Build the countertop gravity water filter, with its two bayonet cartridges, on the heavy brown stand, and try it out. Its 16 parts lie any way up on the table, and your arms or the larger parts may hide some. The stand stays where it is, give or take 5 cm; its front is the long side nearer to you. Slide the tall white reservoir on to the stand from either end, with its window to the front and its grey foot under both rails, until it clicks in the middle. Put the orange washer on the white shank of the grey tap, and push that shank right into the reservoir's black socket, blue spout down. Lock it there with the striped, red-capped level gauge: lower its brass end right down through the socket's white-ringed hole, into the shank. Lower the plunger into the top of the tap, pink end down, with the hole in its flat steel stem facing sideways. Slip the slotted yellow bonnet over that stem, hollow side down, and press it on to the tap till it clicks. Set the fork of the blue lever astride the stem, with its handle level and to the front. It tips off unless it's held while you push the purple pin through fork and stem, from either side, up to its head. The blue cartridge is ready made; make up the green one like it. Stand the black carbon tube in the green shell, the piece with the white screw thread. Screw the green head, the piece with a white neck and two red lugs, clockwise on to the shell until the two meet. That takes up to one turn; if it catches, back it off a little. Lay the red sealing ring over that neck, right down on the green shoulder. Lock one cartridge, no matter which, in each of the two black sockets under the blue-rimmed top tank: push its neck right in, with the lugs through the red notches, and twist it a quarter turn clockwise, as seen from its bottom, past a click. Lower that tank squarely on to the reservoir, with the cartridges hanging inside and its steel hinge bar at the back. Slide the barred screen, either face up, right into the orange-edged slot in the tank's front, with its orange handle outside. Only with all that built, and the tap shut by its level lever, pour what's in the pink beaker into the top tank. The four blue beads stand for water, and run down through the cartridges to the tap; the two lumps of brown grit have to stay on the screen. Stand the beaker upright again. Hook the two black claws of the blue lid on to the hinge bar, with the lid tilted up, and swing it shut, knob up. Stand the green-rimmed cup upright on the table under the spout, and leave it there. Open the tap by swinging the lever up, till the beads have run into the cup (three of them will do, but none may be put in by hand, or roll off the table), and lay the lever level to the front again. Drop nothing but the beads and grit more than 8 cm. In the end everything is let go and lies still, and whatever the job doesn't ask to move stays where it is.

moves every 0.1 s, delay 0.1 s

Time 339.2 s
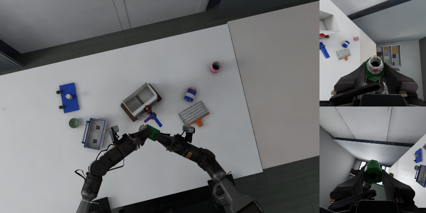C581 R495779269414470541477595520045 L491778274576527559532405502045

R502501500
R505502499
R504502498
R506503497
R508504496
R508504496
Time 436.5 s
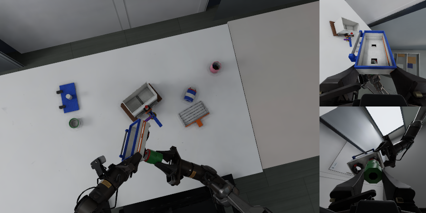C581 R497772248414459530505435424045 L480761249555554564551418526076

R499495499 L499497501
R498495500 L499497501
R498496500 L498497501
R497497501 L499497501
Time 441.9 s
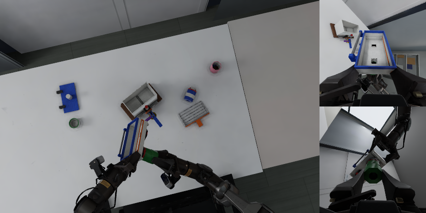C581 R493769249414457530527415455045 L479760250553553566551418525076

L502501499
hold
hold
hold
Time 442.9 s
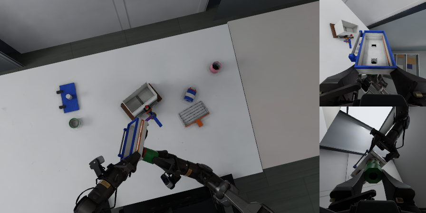C581 R493769249415457529531413462045 L479760250554553566551417525076

R500501500468483510490
R500501500467482511490
R500501500466482511490
R500501500467483511490
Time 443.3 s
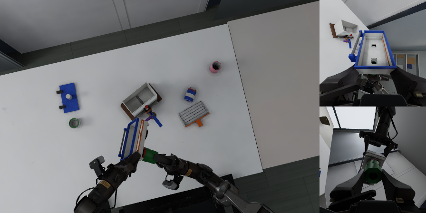C581 R493769249415456529546411501045 L479760250554552566551417524076

R499501501467483510490
R499501501467483510490
R499502501466482510490
R499502501466483510490
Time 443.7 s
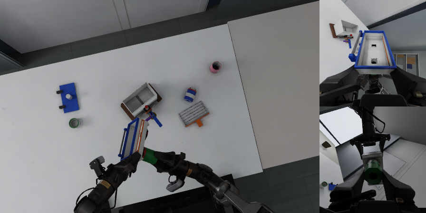C581 R493769249415456529553426542045 L479760250554552566551417524076

R499502501467483510490
R499502501478489506490
R500501501483492505490
R501498502485493506490 L502496501504502502490
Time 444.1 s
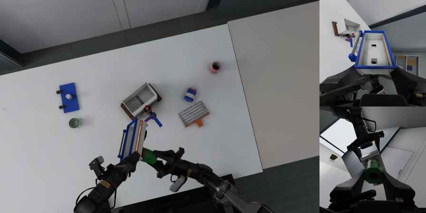C581 R493770249414457528550439562045 L478761250553554565549418529076

R501498502485494506490 L502496501504503502490
R501498502485494506490 L502496501504503502490
R501498502486494506490 L502496501504502502490
R501498502486494506490 L502496501504502502490
R501498502486494506490 L502496501504503502490
R501498502486494506490 L502496501504503502490
R501498502486494506490 L502496501504503502490
R501498501486494506490 L502496501504503502490
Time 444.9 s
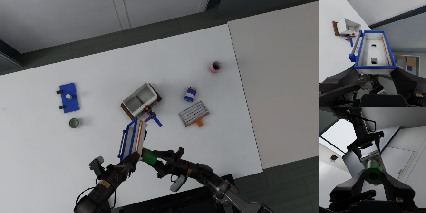C581 R493770249414457528550440562045 L478761250553555565549418529076

R501498501486494505490 L502495501505503502490
R502497501487495505490 L503495501505503502490
R502497501488495505490 L503494501505503502490
R501497501488495505490 L503494501505503502490
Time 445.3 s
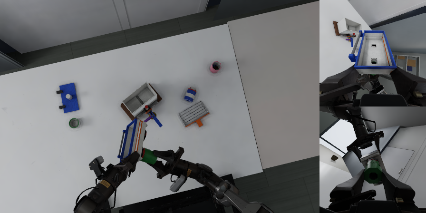C581 R492771249414458528550441563045 L478761250552555565549418530076

R501497501496499502490 L503495501505503502490
R502497501505504499490 L503494501505503502490
R503498501504503500490 L503494501505503502490
R504499501503503500490 L503495501504503502490
R504500500501502500516 L502496500503502501490
R503500500501501499516 L501497500
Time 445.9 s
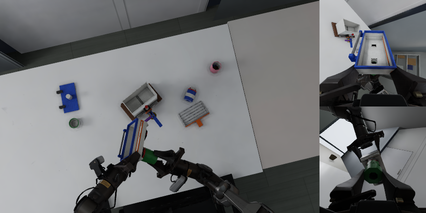C581 R493770249415456529551440561045 L479761250553554565551418527076

R503500500501501499513 L501497501
R502502501505503497500 L495495504501497498490
R501503501507504496500 L491493506501495498490
R501503500507505496500 L490493506501494498490
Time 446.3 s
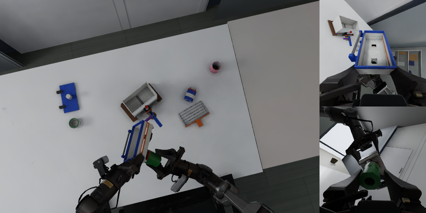C581 R493769249415455528551445566059 L482762248556555562554419523076

R501504501507505495500 L490493506501494498490
R501504502507505495500 L490493505501494498490
R501504502507505495500 L489493506501494498490
R501504501507505495500 L489493506501494498490
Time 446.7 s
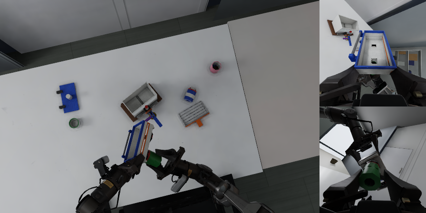C581 R493769248416455528551446566059 L482762248557555562554419522076

R501504501507505495500 L489493506501494498490
R501504502507505495500 L489493506501494498490
R501504502507505495500 L489493506501494498490
R501504502507505495500 L489493506501494498490
R501504502507505495500 L489493506501494498490
R501504502507505495500 L490494505501494498490
R501504501507505495500 L492494504501495499490
R501505501507505495500 L494494503501497499490
R501505502507505495500 L496494501
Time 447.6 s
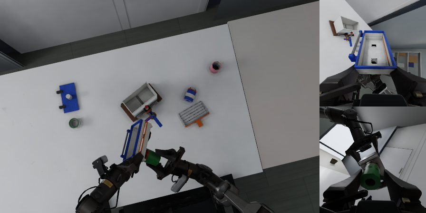C581 R493769248416454528552446566059 L481762249555555563553419525076

R501505502507505495500 L497494500
R501505502507505495500 L497494500
R501505501507505495500 L498494500
R501505502507505495500 L498494500
R501505502507505495500 L498494500
R501505502507505495500 L498494500
R501505501507505495500 L498494500
R501505502507505495500 L498494500
R501505502507505494500 L498494500
R501505502507505495500 L498495499
R501506502507505495500 L499496499
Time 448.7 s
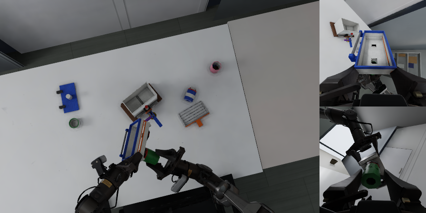C581 R493768248416454528552446566059 L480761250554554564552418525076

R501506501507505494500 L499497499
R501506502507505494500 L499497499
R500506502507505494500 L499497499
R500506502507505494500 L499498499
R501506502507505494500 L499498499
R501507502507505494500 L499498499
R500507502507506494500 L499498499
R501506502507506494500 L499498499
R501507502507506494500 L499498499
R500507502507506494500 L499498499
R500507502508505494500 L499498499
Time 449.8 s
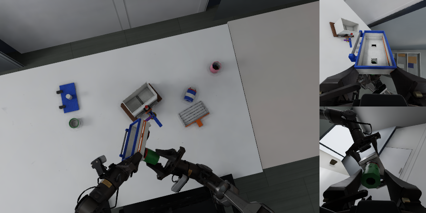C581 R493768248416454528552447567059 L480761250554554564552418525076

R501507502508505493500 L499498499
R501507502508505494500 L499498499
R500507502507506494500 L499498499
R501506502507506494500 L499498499
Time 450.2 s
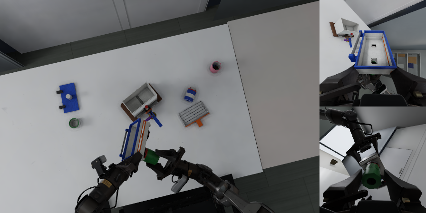C581 R493768248416454528552446567059 L480761250554554564552418525076

R501507503507506494500 L500498499
R501507503507506494500
R500507502507506494500
R500507502508506493500
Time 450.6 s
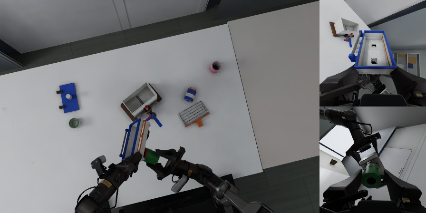C581 R493768248416453528552447567059 L480761250554554564552418525076

R500507503508506493500
R506510501507506493500
R511513498507505493500
R523516496506506495500
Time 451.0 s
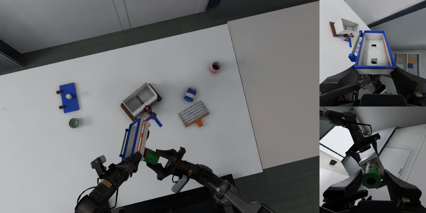C581 R494768248416453528552447566059 L480761250554554565551418525076

R532518494504507498500
R532510500499509502500
R529502507494511506500
R524501518490513507500
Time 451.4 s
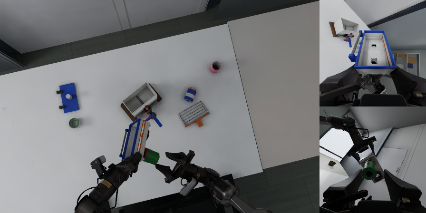C581 R503769246420450532557452567059 L480760250554554565551418525076

R521504524487514506500
R518510529486514504507
R515514530486514502507
R513518531485514500500
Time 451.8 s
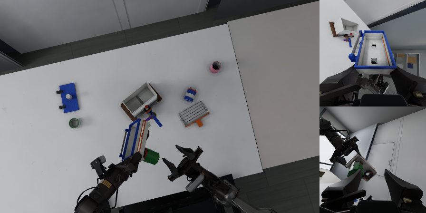C581 R511766253433445549569477569064 L480760250554554565551418525076

R511521532484514499500
R509524533484515497500 L497508500499500498490
R509524533484515497500 L495516500497500496490
R507526531485514495500 L492529501496500494490
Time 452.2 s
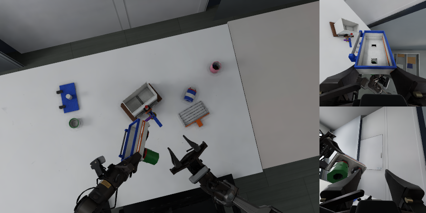C581 R516769263446451568578500563066 L479761250554553565550417525076

R505527529485513494500 L492539501495501493490
R503523522489510492500 L494535501495502494490
R502525521489510492500 L494535501496502494490
R502527522489510492500 L493536500496501493490
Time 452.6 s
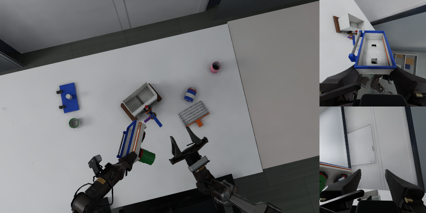C581 R519776272457463582584516552066 L475772249558554562545416531076

R501524519491508491500 L493531500497501494490
R502525519490509491500 L493534500497501494490
R502527520488510491500 L492537500497501493490
R502526518490508490500 L493532500497501494490
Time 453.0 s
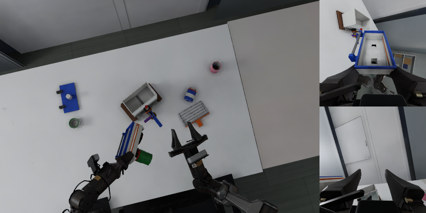C581 R521782278466474590588526541066 L472783249561552560540415534076

R502530519489508489500 L493534500496501493490
R501532520488509489500 L492536500496501493490
R502529518489508489500 L494532499496501493490
R504532519488509488500 L493534499496502493490
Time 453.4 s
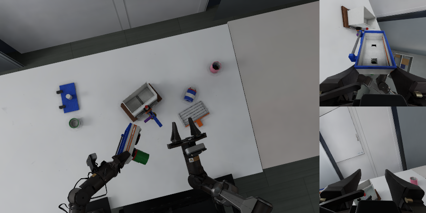C581 R522790284476487596590533527066 L468794249564551558535414537076

R504535520487509488500 L493537498495502492490
R503532517489507488500 L495534497495502493490
R503536517488507488500 L497538496493503491490
R504539519487508487500 L496540495492504489490
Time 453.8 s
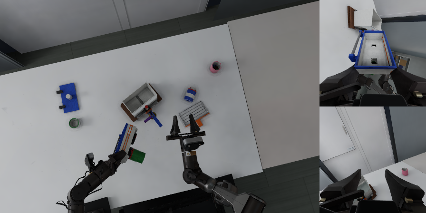C581 R524799290487501599593535512066 L463804250565549559530413539076

R503535516488506487500 L498534495492504489490
R504537516488506487500 L503520494494504491490
R504540516487507487500 L507508494496504493490
R503538515487506488500 L509503494497504494490
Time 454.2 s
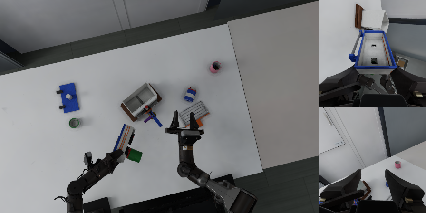C581 R526810295499514599594534496066 L460814251567548557525414544076

R504540514487505487500 L509503493497504494490
R504543515487505487500 L509503493497504495490
R504544515486505487500 L509503493497504495490
R504546514486504487500 L509504493497504495490
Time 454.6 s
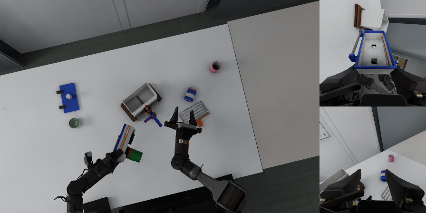C581 R527822299511526596594529481066 L460813251567548557525413543076

R504546513486504487500 L509503493497504495490
R504547512486503487500 L509503493497504495490
R503533509489500488500 L509503493496504495490
R503533508489499488500 L508503493496504495490
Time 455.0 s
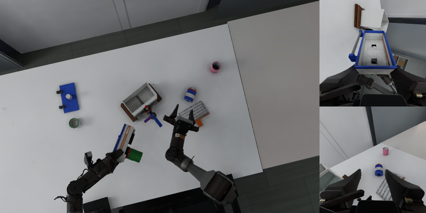C581 R529836303523537590592522468066 L460813251567548557525413543076

R503537509489500488500 L508503493496504494490
R503541509488500488500 L509503493496504494490
R504539508488500489500 L509503493497504495490
R504532506490498490500 L509503493497503495490
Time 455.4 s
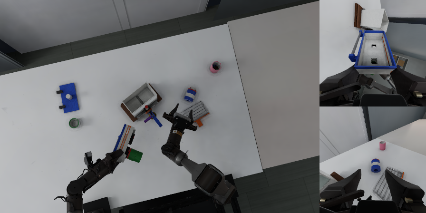C581 R529847305531542585591515460066 L460813251567548557525413543076

R503527506491497490500 L509503493497504495490
R502519505492496491500 L508503494497503495490
R503515506493495492500 L508503494497503495490
R504513507493495493500 L508503494497503495490
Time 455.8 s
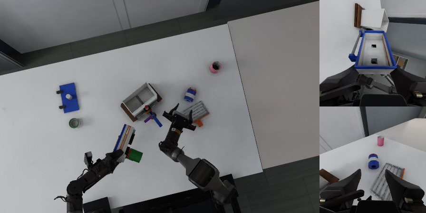C581 R530854305535545582589510456066 L460814251567548557525413543076

R504513508494495493500 L508503494497503495490
R503512509494494493500 L508503494497503495490
R502511509494494493500 L507503494497503496490
R502511509494493493500 L506503495497503496490
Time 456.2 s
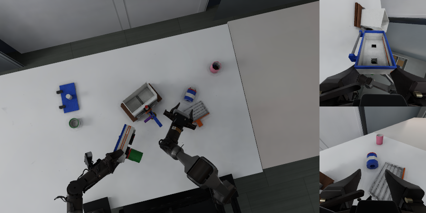C581 R532857307537546580589508454066 L460814250568547557524413543076

R501510508494493493500 L506503495497503496490
R501508506495493493500 L507503494497503496490
R500505505495493494500 L507502495498503496490
R500504504495493494500 L507502495498503496490
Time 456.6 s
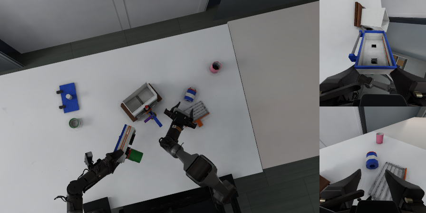C581 R532859308538547580589507454066 L461814250568547556524413544076

R500504504495493494500 L506502495498503497490
R500503504495493494500 L506502495497503497490
R500503504495493494500 L506502495497503497490
R500503504495493494500 L506502495497503497490
R499503504496493494500 L506502495497503497490
R499503504496493494500 L506502495497503496490
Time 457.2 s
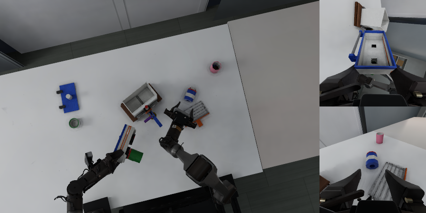C581 R532860308537547580589507455066 L461814250568547556524413544076

R500502503496494494500 L505502496498502497490
R501503502496495494500 L503501497
R501503502496495494500 L502501498
R500503502496495494500 L502501498
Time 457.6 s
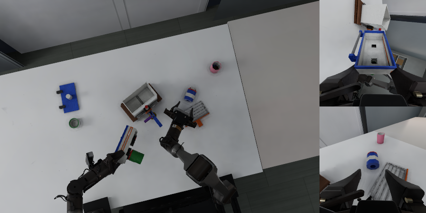C581 R532860309536547580589507456066 L462814250570547554523413544076

R500503501496495494500 L502501498
R500502501496495494500 L502501498
R501503501496495494500 L502501498
R501503501496495495500 L502501498
R501503501496495495500 L502501499
R501503501496495495500 L501500499
R501502501496495495500
R501502501496495494500
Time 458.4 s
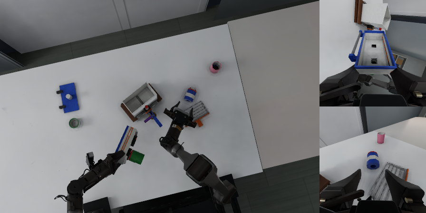C581 R532860309536548580590506456066 L462814249570546554522414545076

R501502501497496495500
R501501501497496495500
R501501501498496496500
R501501500498496496500
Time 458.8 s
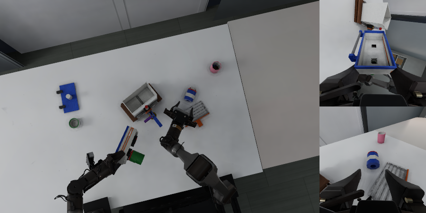C581 R532860309536548580590505457066 L462814249571546554522414545076

R501501500498497496500
R501502500497497496500
R501501500497497496500
R503504505497496495500
R505506509496495494500
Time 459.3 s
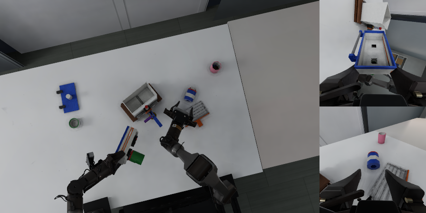C581 R532860309536548580590505457066 L462814249571546554522413545076

R507510516496494493500
R507511519496493492500
R506510518496493493500
R504509516497494494500
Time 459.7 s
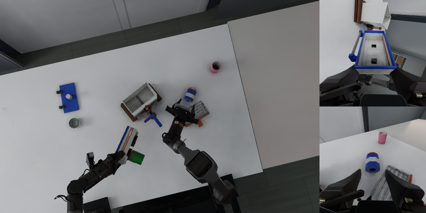C581 R534863314535548580591501459066 L462814249571546554522413545076

R503508513497495495500
R502507511497496495500
R502506509498496496500
R502505509498496496500
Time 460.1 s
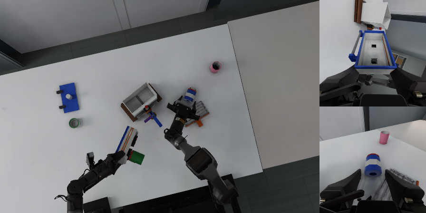C581 R536865317535548580592499460066 L462814249571546553522413545076

R502505508498496496500
R502505509498497497500
R501504506498497497500
R500503504498497497500
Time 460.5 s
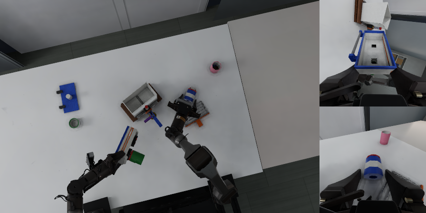C581 R537866320535548580592498461066 L462814249571546553522413545076

R500502502498497497500
R499502502498497497500
R499502502498497497500
R500502502498497497500
R500501501498497497500
R500501501498497497500
R500502501498497497500
R500501501498497497500
R500501501498497497500
R500501501498497497500
R500502501498497497500
R500502501498497497500
R500501501498497497500
R500501500498498497460
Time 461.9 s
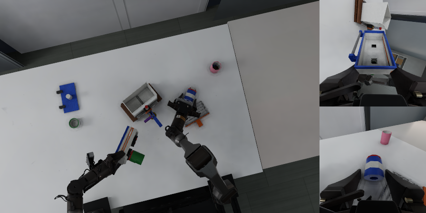C581 R537867320534548581592498462066 L462814249571546553522413545076

R500501500498498497460
R500501500498498497460
R500501500498498498460
R500501500498498498460
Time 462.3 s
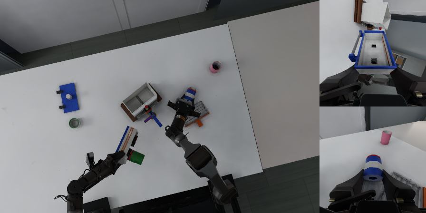C581 R537867321534548581592498462045 L462814249571546553522413545076

R500501500498498498460
R500501500498498498490
R500501500498498498490
hold
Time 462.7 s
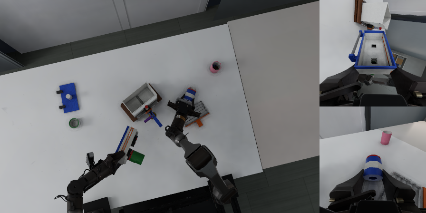C581 R537867321534548581593497462045 L462814249571546553522413545076

hold
hold
hold
hold
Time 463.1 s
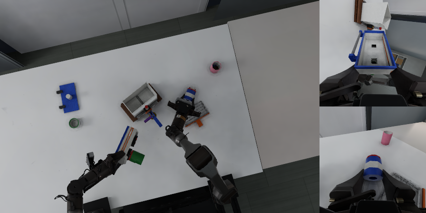C581 R537867321534549580593496463045 L462814249571546553522413545076

R500495499
R500488499
R500472498501498498490
R501456497502497496490
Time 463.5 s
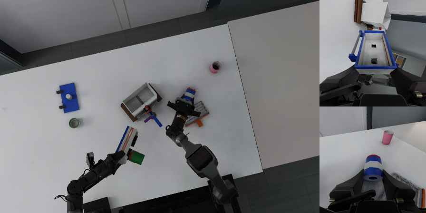C581 R536866320532550580594495465045 L462814249571546553522413545076

R498453490504492491490
R495459483504487488490
R492468475503484485490
R487471473503481484490
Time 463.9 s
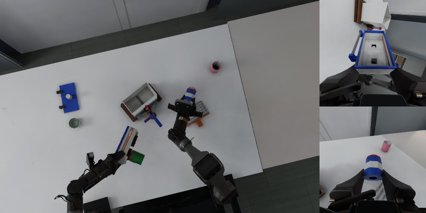C581 R536854317528548583596488475045 L462814249571546553522413545076

R486472472504481484490
R486473471505481485490
R486475471506481485490
R486475471507481486490
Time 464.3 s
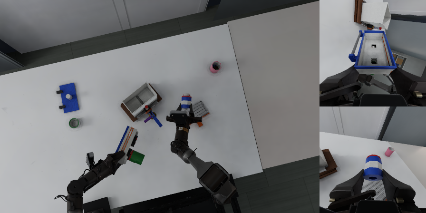C581 R531848307515545588596473497045 L462814249571546553522413545076

R485476471507480486490
R485476470508480487490
R484477470509480488490
R484478470509480489490
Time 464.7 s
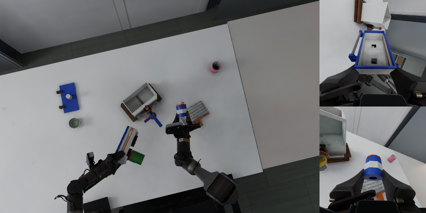C581 R527843296500541591589458519045 L462814249571546553522413545076

R483478470510480489490
R482478470510480490490
R482478470511480490490
R482479470511480491490
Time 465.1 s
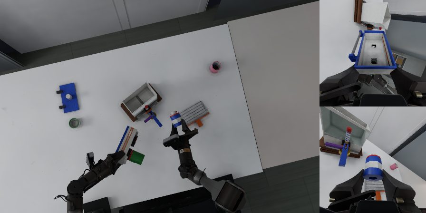C581 R521839286482538591576446537045 L462814249571546553522413545076

R482480470512480492490
R481480471513480493490
R480480471513480493490
R479479471513480494490
